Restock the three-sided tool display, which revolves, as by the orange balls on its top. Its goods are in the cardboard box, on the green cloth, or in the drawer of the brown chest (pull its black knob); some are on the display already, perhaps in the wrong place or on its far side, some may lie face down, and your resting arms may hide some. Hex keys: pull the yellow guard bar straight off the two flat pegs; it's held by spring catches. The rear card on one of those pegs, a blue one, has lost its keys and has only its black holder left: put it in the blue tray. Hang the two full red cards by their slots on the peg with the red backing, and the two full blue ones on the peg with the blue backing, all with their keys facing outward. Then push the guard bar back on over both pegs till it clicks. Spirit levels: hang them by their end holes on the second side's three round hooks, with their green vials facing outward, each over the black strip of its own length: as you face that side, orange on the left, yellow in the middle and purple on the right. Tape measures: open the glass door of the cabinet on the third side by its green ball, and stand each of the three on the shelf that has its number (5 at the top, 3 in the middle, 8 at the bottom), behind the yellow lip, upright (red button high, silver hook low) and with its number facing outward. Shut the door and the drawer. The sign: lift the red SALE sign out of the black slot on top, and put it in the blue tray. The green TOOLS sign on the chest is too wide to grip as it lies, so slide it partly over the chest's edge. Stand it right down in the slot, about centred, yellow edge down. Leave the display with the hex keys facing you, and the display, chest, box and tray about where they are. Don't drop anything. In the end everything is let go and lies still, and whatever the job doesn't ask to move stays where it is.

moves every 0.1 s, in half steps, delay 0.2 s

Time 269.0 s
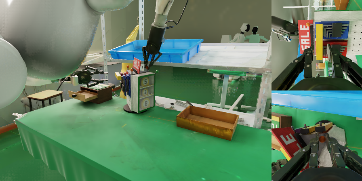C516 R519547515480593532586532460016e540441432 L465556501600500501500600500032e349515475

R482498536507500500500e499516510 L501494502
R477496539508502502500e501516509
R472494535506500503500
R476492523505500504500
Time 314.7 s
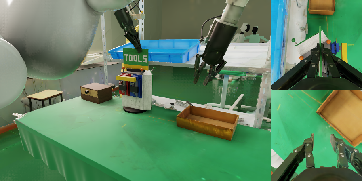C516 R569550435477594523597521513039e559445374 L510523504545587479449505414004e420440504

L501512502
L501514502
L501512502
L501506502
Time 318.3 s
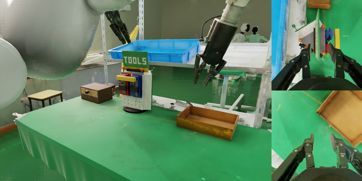C516 R569550435477594523597521513039e559445374 L490512511545587479449505414042e407435504

L486496504
L485496502
L485498502
L485498502
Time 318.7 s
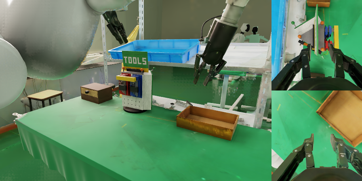C516 R569550435477594523597521513039e559445374 L488512511545587479450505414042e404433503

L489500502
L496500500
Le503490494
Le503490494
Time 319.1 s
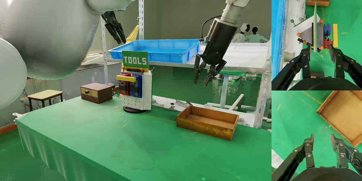C516 R569550435477594523597521513039e559445374 L486512512545586479450505414042e402433503

L503498498
L502498499
hold
hold
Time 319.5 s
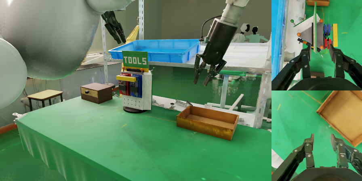C516 R569550435477594523597521513039e559445374 L486512512545587479450505414042e402432503

hold
hold
hold
hold
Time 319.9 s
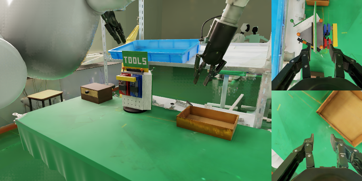C516 R569550435477594523597521513039e559445374 L485512511545587479449505414042e402432503

hold
hold
hold
hold
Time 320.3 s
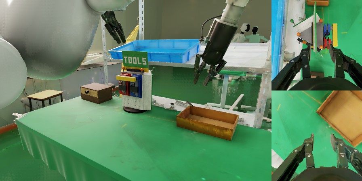C516 R569550435477594523597521513039e559445374 L485512512545587479450505414042e402432503

hold
hold
hold
hold
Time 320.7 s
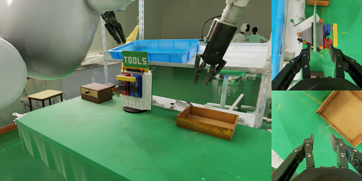C516 R569550435477594523597521513039e559445374 L485512512545587479450505414042e402432503

hold
hold
hold
hold
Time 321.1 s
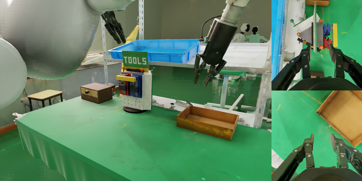C516 R569550435477594523597521513039e559445374 L485512512545587479450505414042e402432503

done
